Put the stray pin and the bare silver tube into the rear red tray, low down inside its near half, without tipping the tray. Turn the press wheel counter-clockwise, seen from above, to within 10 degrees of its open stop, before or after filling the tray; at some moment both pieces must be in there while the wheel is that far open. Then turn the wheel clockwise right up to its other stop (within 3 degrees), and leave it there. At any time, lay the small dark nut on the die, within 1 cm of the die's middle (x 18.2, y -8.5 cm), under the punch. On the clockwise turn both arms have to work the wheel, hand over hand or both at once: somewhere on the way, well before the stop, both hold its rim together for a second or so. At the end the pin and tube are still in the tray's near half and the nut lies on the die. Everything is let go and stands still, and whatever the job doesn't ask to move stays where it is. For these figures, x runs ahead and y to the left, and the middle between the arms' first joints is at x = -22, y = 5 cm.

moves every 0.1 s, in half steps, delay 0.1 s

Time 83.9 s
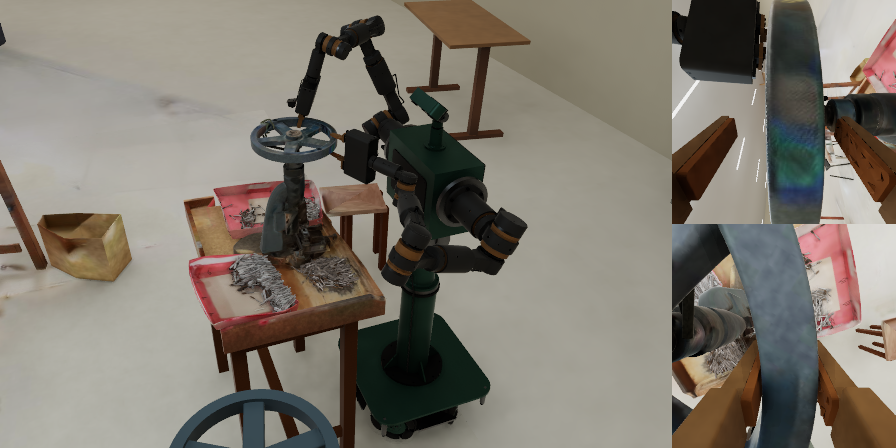C534 R473706694473596503514501599020e532645756 L498702654426498568496600499055e545704528

R523500495499520502500 L497500503
R523500495499522502500
R525500494500524500500e507500486
R522500493500522500500e499500491
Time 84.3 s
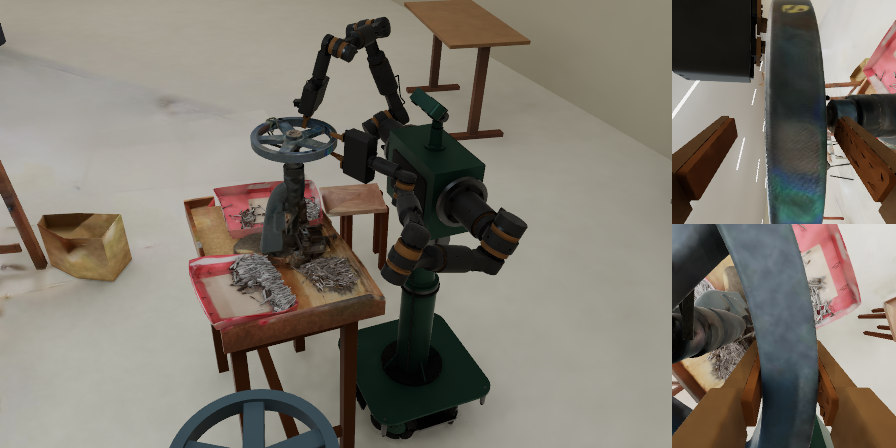C534 R478706693474596507532502595020e536645753 L497702654426498568496600499055e545704528

R510500495500508500500 L500500500500498500495
L500500500500498500495
L499500502500500500492
L498500499500500500492
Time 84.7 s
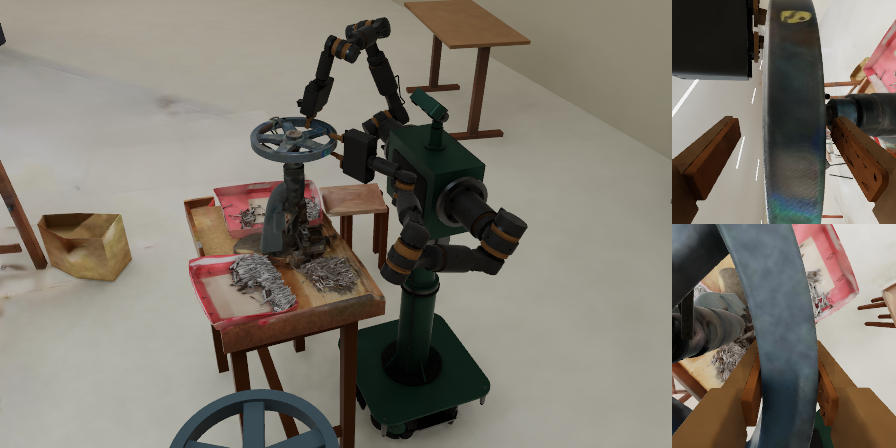C534 R479706693474596508536501593020e536645752 L497702655426498567497600499047e545704528

L500500500500500500492
L500500500500500500492
L500500500500500500492
L500500500500500500492
